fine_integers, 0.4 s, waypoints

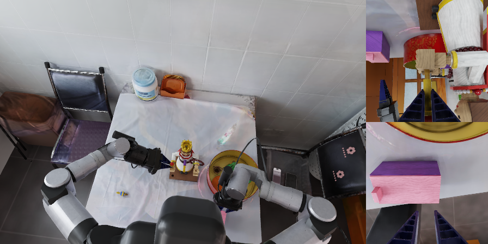R 213 -194 158, -16 3 -99, -16 -99 0, 23. L 384 73 189, 1 -79 -61, 100 0 2, 10. Camera 28 0 1264, 49 3 -87, 11 -99 2
21343,-19418,15756,-31027,2525,2561,2316,38377,7285,18914,16819,16598,-8000,1035

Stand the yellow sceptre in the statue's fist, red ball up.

21338,-19418,15766,-31028,2539,2557,2400,38427,7390,17680,16853,16609,-7962,402
